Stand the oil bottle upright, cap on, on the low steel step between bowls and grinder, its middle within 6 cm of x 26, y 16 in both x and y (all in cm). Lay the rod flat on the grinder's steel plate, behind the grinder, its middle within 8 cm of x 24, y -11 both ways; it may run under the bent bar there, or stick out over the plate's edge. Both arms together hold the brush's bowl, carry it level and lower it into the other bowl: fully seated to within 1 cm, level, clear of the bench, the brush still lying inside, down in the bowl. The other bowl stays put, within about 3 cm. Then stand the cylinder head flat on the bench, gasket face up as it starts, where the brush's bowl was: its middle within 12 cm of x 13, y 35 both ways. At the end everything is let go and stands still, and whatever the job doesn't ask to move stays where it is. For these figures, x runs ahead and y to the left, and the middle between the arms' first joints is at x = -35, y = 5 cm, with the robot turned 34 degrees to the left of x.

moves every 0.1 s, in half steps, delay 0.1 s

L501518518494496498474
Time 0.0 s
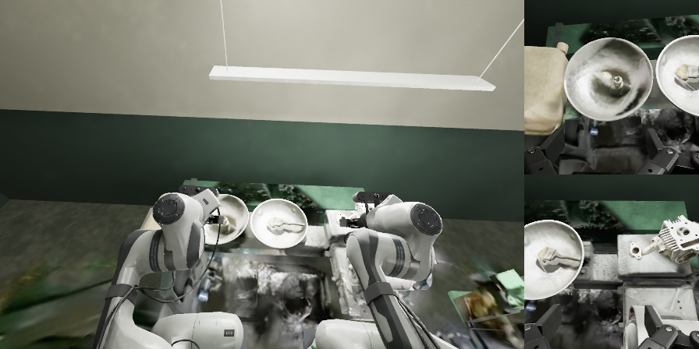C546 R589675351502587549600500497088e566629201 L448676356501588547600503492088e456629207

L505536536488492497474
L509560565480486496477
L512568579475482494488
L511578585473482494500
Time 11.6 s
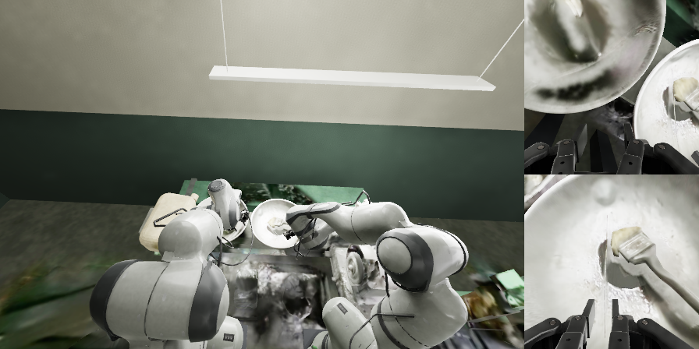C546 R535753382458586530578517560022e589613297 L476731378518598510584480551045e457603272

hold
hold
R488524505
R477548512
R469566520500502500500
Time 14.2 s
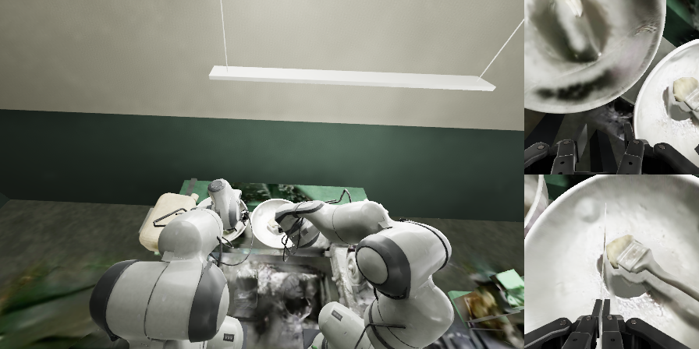C546 R530746384467588533592522533005e573609292 L476731378518598510584480551045e457603272

R588434449466560473495e376486353
R620448441463568463495e361512366
R635448433460574453495e342534380
R635456425466574444495e338556404
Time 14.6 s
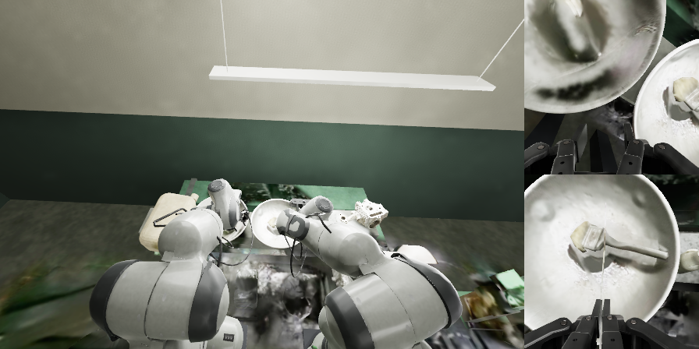C546 R545735377491597524599511496005e550606267 L476731378518598510584480551045e457603272

R627460434474570446495e361564444
R608464448484558451495
R597470456491552457495
R599490460496552454495
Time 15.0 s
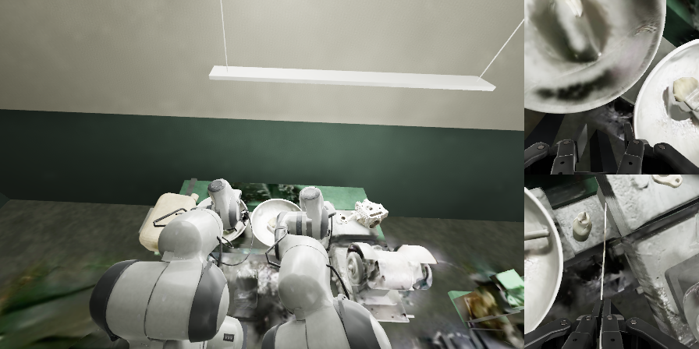C546 R571727363534594501582471451005e523619256 L476731378518598510584480551045e457603272

R592510465503550456495
R575544478506540467495
R560562491506530477495
R540578505509524487495
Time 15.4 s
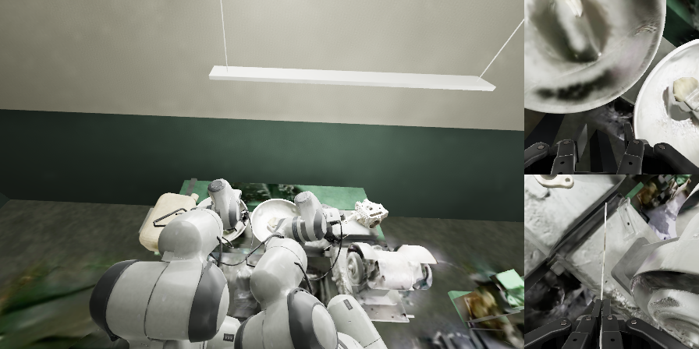C546 R589731355556582486550453427005e509631263 L476731378518598510584480551045e457603272

R533584508507520491495
R527586510508516493495
R529586510510518493495
R529586510510518493495
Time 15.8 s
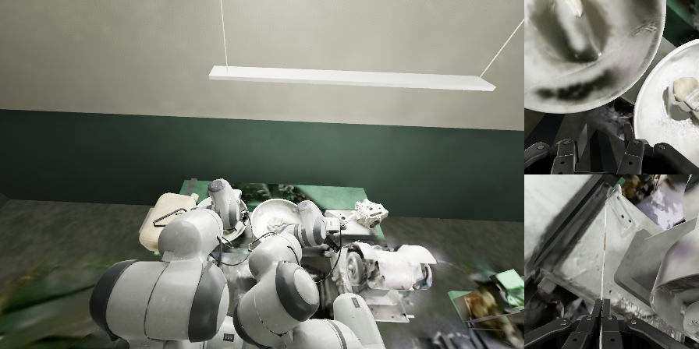C546 R596749356559579481535455418005e506637278 L476731378518598510584480551045e457603272

R527586510508516493495
R529578510508514493495
R531570508508514495495
R524538502504506502495e515508541
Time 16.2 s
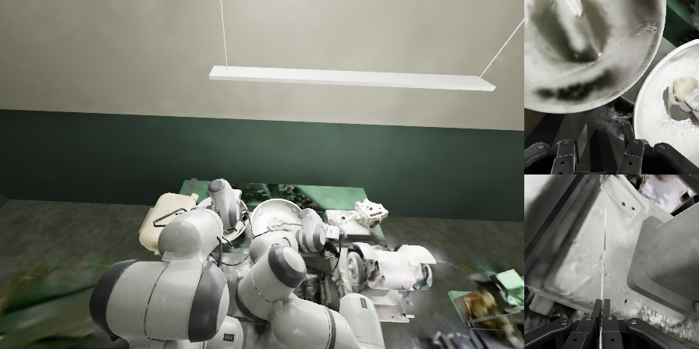C546 R603766356560577478522458412005e505646292 L476731378518598510584480551045e457603272

R514512501500498506495e522482524
R504496500
hold
hold
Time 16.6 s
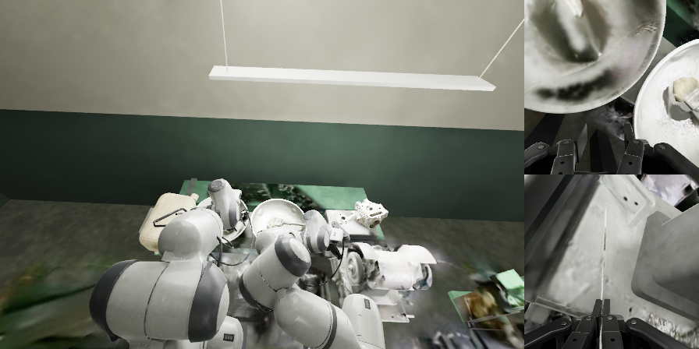C546 R606769356558579478522459412005e508646297 L476731378518598510584480551045e457603272

hold
R498500504
hold
hold
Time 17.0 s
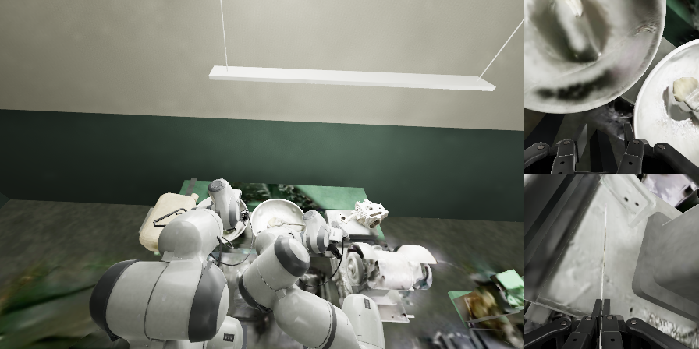C546 R606769356558578478522459412005e508647297 L476731378518598510584480551045e457603272

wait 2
R500500500500500500515 L500500500500500500488
R500498500500500500515 L500500500500500500488
R500498500500500500514 L500500500500500500491
hold
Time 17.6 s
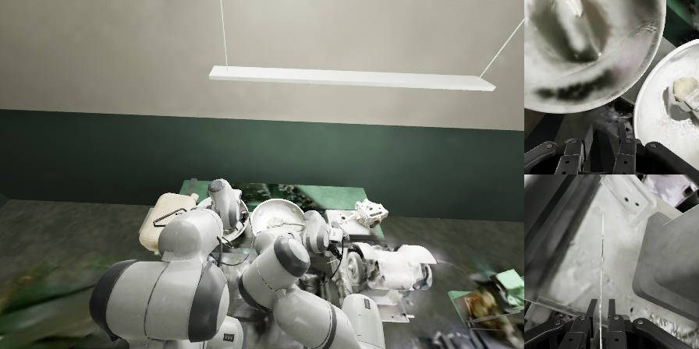C546 R606769356558578478522459412017e507647297 L476731378518598510584480551032e457603272

R484480505498498500500
R469462512498496502500
R442442523485478511500
R432434527471460516500
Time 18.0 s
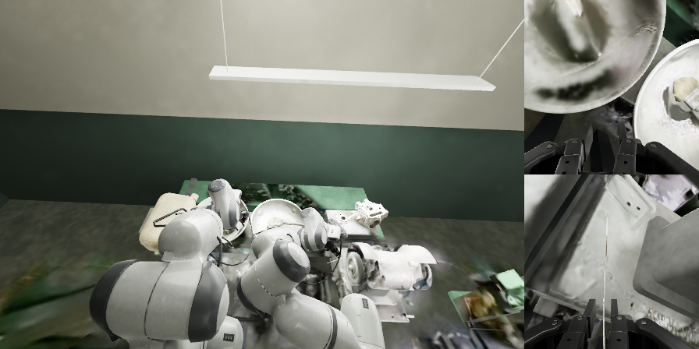C546 R601764359558578479527457414020e508643294 L476731378518598510584480551032e457603272

R430434552468452529500
R431438569467448537500
R438446587471448546500
R443452595476448548500e614430547
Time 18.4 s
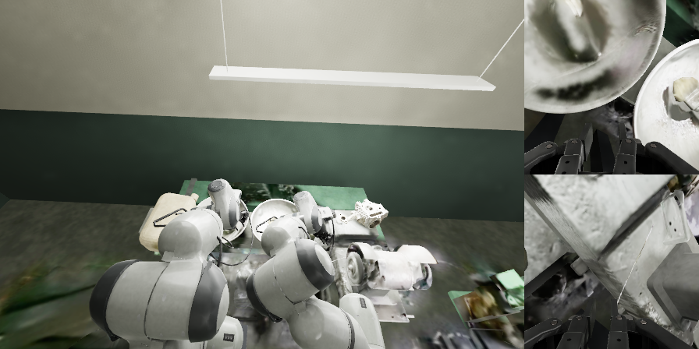C546 R586751371548586481566451443020e518629290 L476731378518598510584480551032e457603272

R443460599482444550500e610448550 L510504499
R444464601486444549500 L520508500
R445468598490442549500 L544520501
R443472599492442549500 L560530503
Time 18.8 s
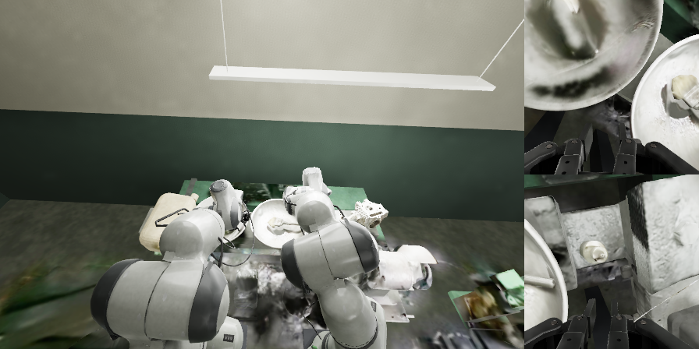C546 R574741392521596485596476485020e538620299 L479731378518598510584480550032e458603273

R451480596498440546500 L568534503
R459490595502440546500 L564530503
R469506591507438544500 L534516503
R475510590511438543500e552544570 L510506505
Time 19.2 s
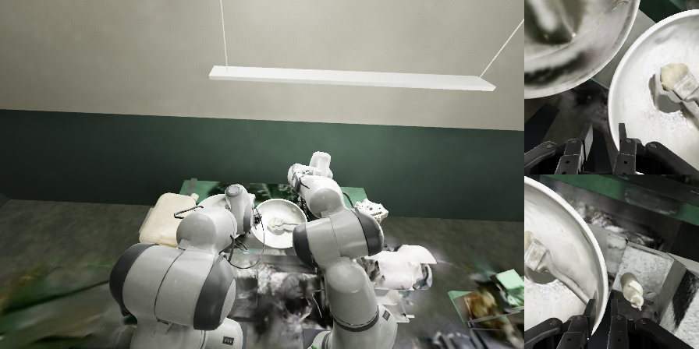C546 R564738412495599488595509531020e547624311 L492737378518598510584480550032e460604279

R486506553508466525500 L494500504
R495500516501494508500
R492498497
R492498499
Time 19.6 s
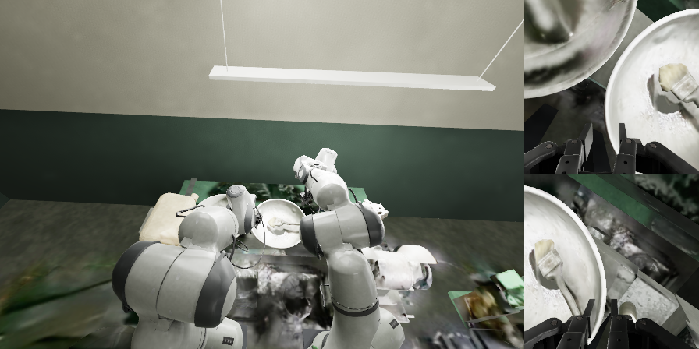C546 R562739421482598489584521550020e553629319 L492738378518598510584480551032e460604280

R506498500
R504498502
hold
hold
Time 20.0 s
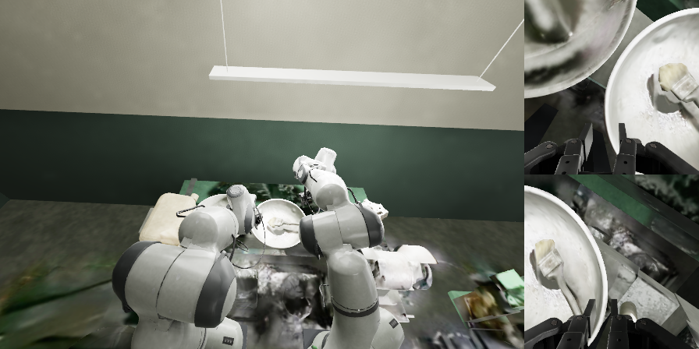C546 R562739420483598489584521550020e553629319 L492738378518598510584480551032e460604280

hold
hold
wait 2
R496520498500500500512 L502522504
R492542497500500500512 L506542506
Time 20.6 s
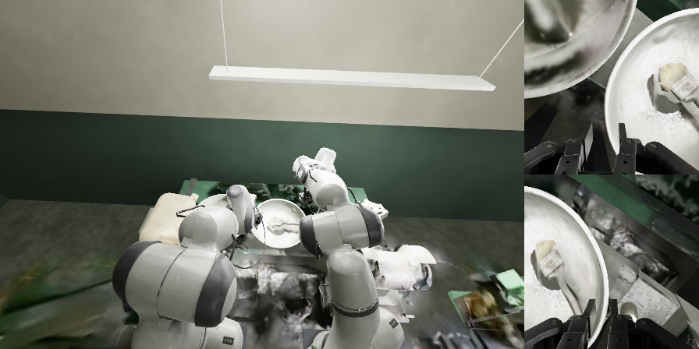C546 R562739420482598489584521550021e552629319 L492738378518598510584480551032e461604281

R490560495500500500509 L511558507
R490560495 L513556509
R492544497 L511544507
R494534498 L506534506
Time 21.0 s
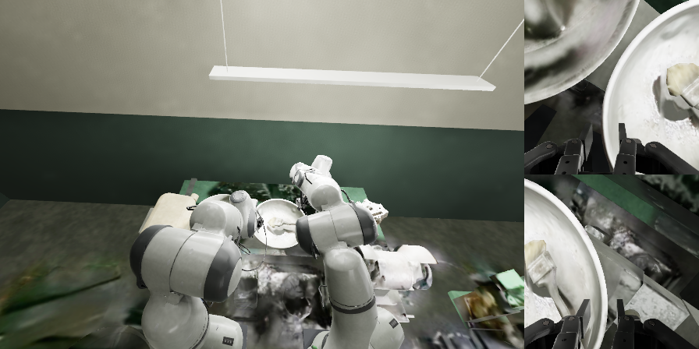C546 R560750419482598489584521550032e551632321 L494749379518598510584480551032e462606290

R496516500 L502514502
R498506500 L502502502
hold
hold
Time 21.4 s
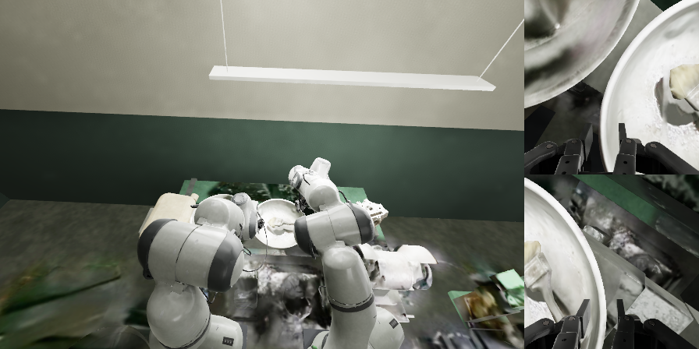C546 R559754419482598489584521550032e550634322 L495753380518598510584480551032e463607294

hold
hold
R500500500500500500468 L500500498502500500468
R500500500500500500468 L498500498502500500468
R500500500500500500472 L498500498500500500472
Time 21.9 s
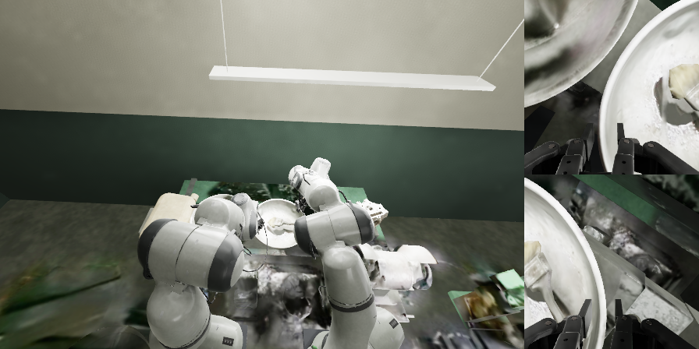C546 R559754419482598489584521550023e550634322 L495753380518598510584479551024e463607294

R500500500500500500482 L500500500500500500482
R500500500500500500491 L500500502500500500492
R504500500500498500495 L498500502500500500495
R500472500500498500495 L494470502500500500495
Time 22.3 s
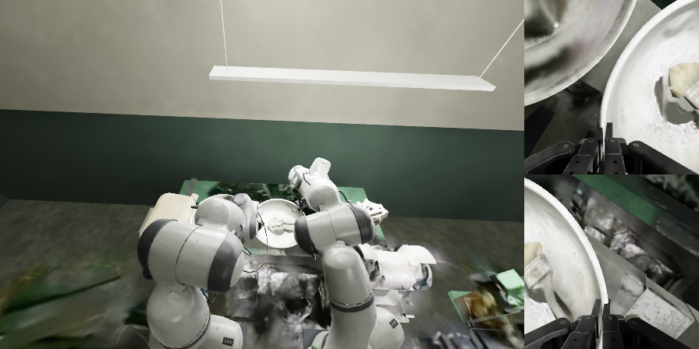C546 R559754419482598489584521550006e550633322 L495753379518598510584479550006e463607293

R498442500500498500494 L492442503500500500495
R496410498 L488410501
R494404494 L488404499
R482412497 L474412500
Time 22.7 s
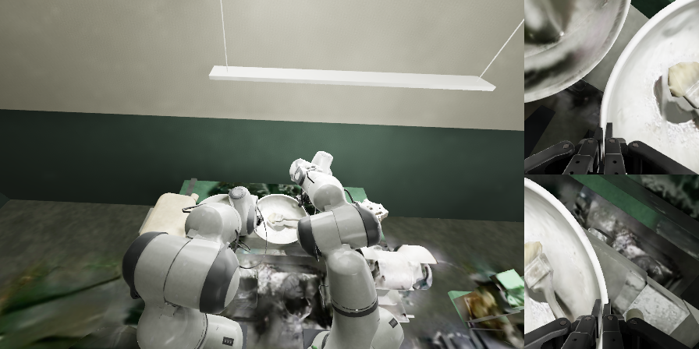C546 R557741420481598489584522550006e551629318 L494739380518598511584479550006e461604283

R470418498 L462418501
R436438503 L430438505
R412456505 L406456507
R394484506 L386484509
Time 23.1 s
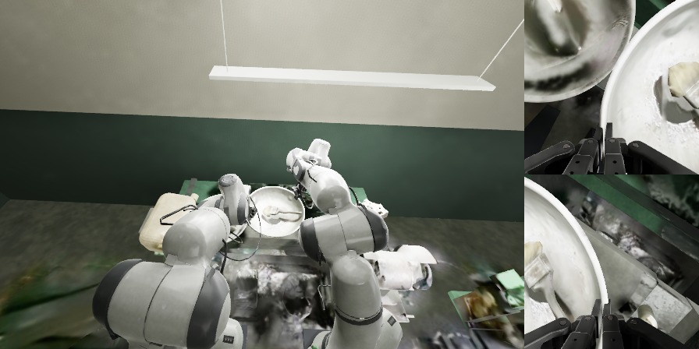C546 R547725420481598489583522550006e551625314 L483724381518598511584479550006e458603271

R396496506e480510502 L388496509
R398500508e480514506 L390498510
R398496510 L389496513
R396496508 L387496513
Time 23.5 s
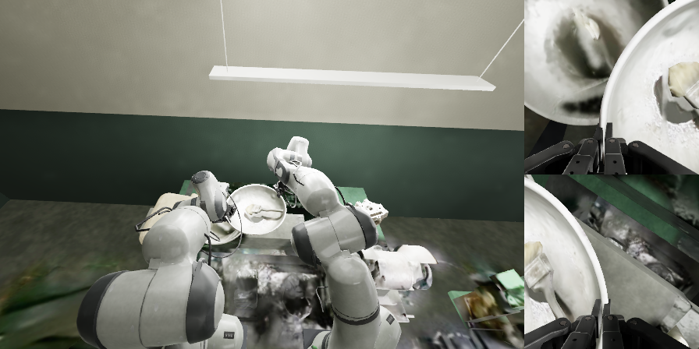C546 R523724422481598489583522551006e545627314 L460723382518598510584479550006e455603270

R394498508 L386498511
R396498510 L389496513
R396496510 L389496513
R396500510 L387498513
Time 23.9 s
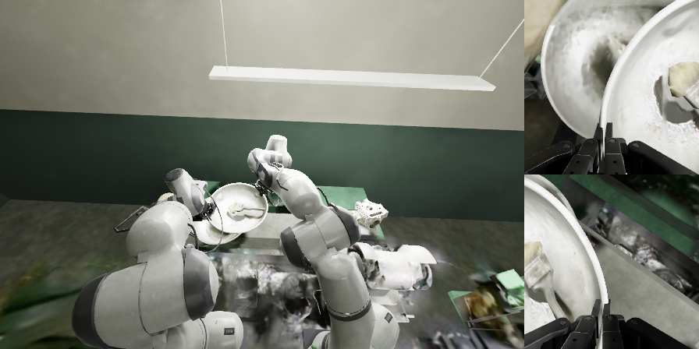C546 R499723424481598489583522551006e538634317 L436722384518598510584479551006e452603275

R396502510 L387502513
R420526508 L411526511
R444548506 L436548509
R480570506 L471570508
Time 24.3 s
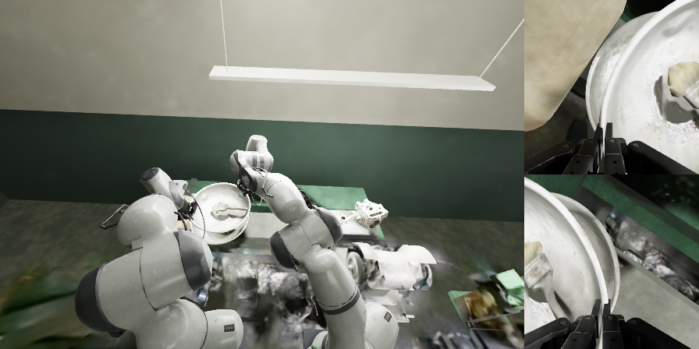C546 R479727425481598489583522551006e532644321 L416726385518598510584479551006e448605283

R494574504 L485576507
R504568502 L496568504
R504560502 L494560504
R504538502e505506508 L494540504
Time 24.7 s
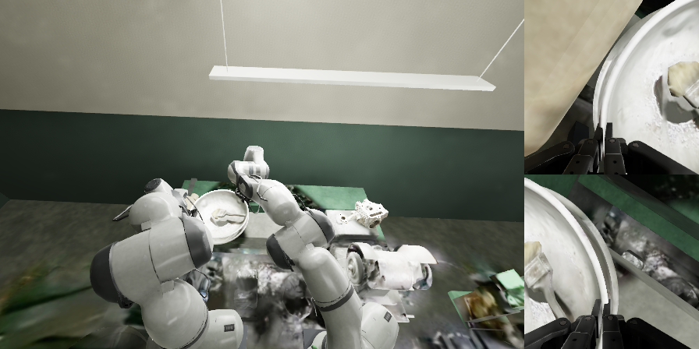C546 R477742425481598488584522550006e530650323 L414741385518598510584479550006e446607293

R504524502e506502506 L494526504
R504516502 L496518504
R504518500 L496520502
R504514500 L494514502
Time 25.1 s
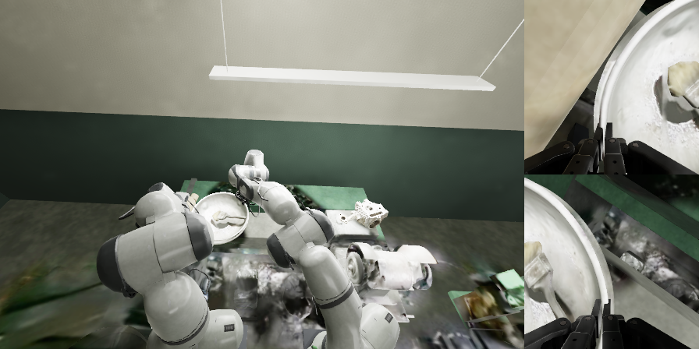C546 R477748425481598489584522550006e530652325 L414747386519598510584479550006e446609297

R504504500 L496504504
R504502500 L496500502
R506502500 L496500502
R506502500 L496500502
R504502498 L496500502
R504502498 L496500502
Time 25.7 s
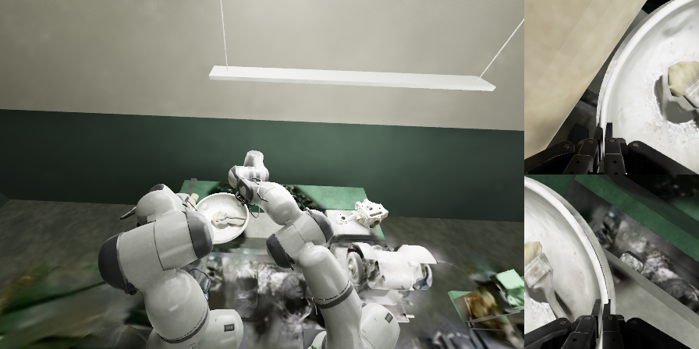C546 R477749425481598489584522550006e530653325 L413748386518598510584479550006e446609298

R506502498 L496500502
R506502500 L496500502
R504500500500500498519 L496498502500498502519
R504500500500500498519 L496498502500498502519
R504500500500500498517 L498498500500500500517
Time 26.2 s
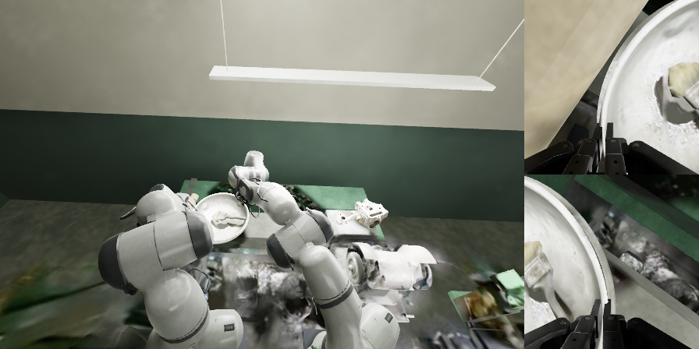C546 R477749426482598489584521551011e530652325 L412748386517598511584480551012e446609298

R496500496500500500508 L510502495498502498507
R500474500 L502474498
R510446503500504500500 L496446494
R552436496495520492500 L509418485502510506500
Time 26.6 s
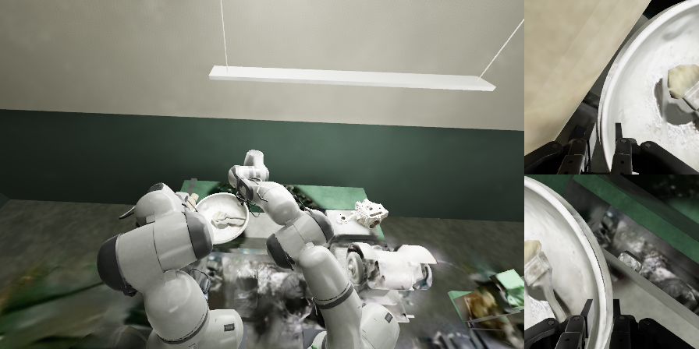C546 R478746426482598490584521550024e530651324 L412745386517598511584480551025e446608295

R581448486493532487500 L527412480505520514500
R602468476495542484500 L556410478508528523500
R608470472497548482500 L566406475510534527500
R616476469498548480500 L560412475508530527500
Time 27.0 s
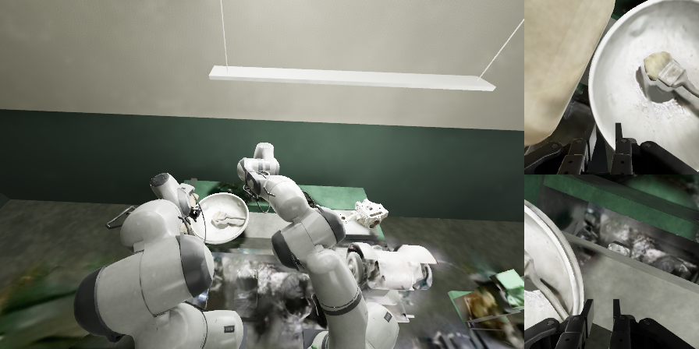C546 R497735424489599489596513525024e534640319 L420725383507599514593488534025e450604277

R616480471498546480500 L550424474504526524500
R614486471499546482500 L525464486501514512500
R616486469501546484500e532454469 L506492496
R616486469503544484500e536454467 L492510499
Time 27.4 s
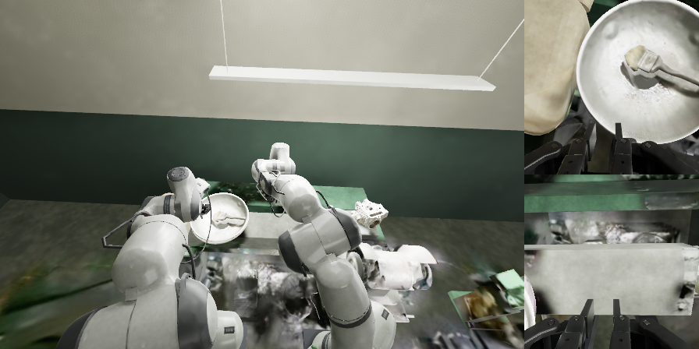C546 R522731418499599490599500489024e538629311 L428712380497598517598500519025e454603260

R616486469503544482500 L500504502
R616488471503546482500 L504500500
R614488471505546482500
R614488471507544483500
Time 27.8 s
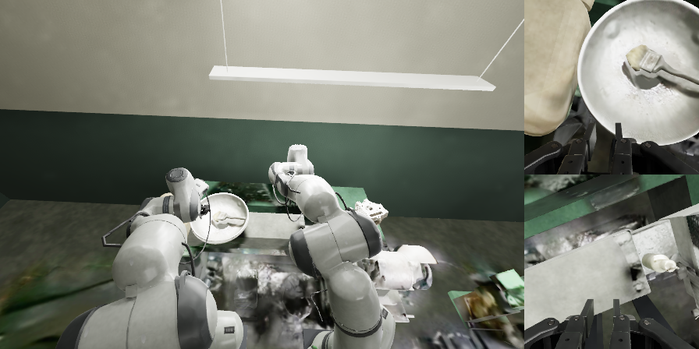C546 R549728412509599490589487456024e544621306 L428713380497598517598500519025e453603261

R614486471507544483500
R616486471509544483500
R616486471509544481500e532476477
R614486471511544483500
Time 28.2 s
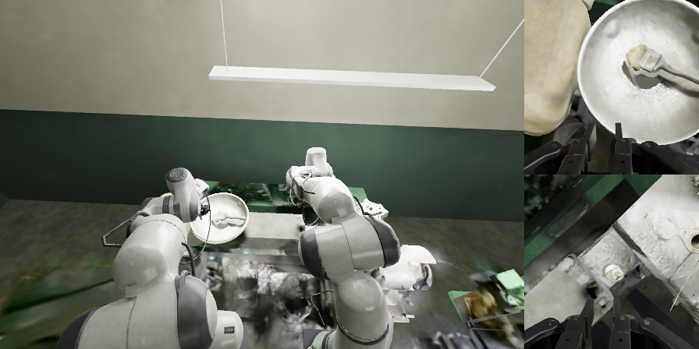C546 R574725405518598490566480428024e549616301 L428713380497599517598500519025e453603261

R614486473511542483500
R614490475511536485500
R608494476509530487500
R601500480507520491500
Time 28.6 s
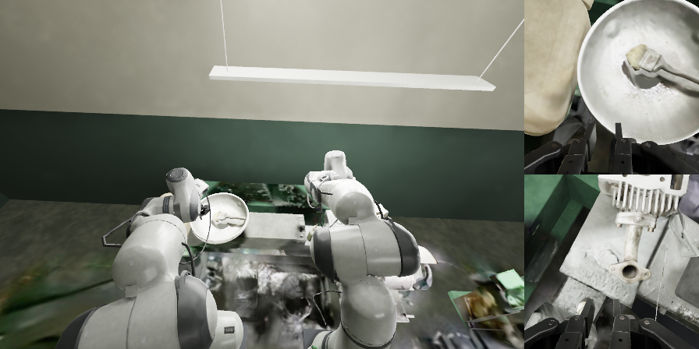C546 R600723400527596491539480410024e555613298 L428713380497599517598500519025e453603261

R597504485504510496500
R552504494
R512502501
R487500507
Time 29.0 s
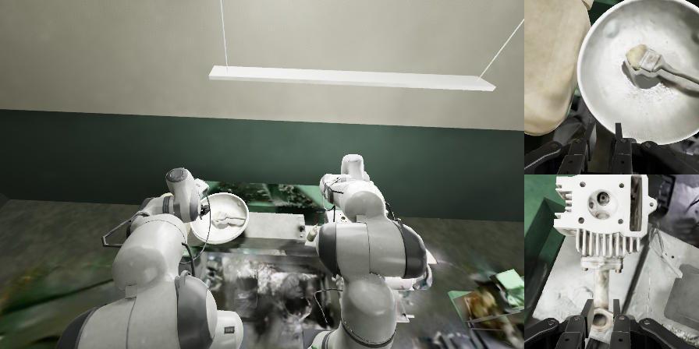C546 R616723396529595491532481407024e558613299 L428713380497599517598500519025e453603261

R496500502
hold
hold
R496500502
